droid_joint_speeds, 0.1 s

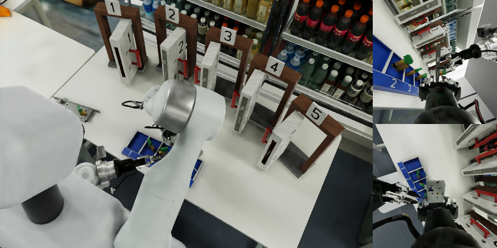R joints -108 -91 62 104 120 -40 -4, 445 -53 142, 16 -11 -98, 93 -33 19, 68. L joints 74 -50 14 -114 -86 -11 12, 369 -36 120, 71 -71 0, -28 -29 91, 33. Camera -13 -343 1179, 44 25 -86, 50 -87 0

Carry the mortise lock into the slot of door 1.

[-0.01, 0.00, 0.00, 0.00, -0.01, 0.00, 0.00, 0.70, -0.01, 0.00, 0.00, 0.00, 0.00, 0.00, 0.00, 0.64]
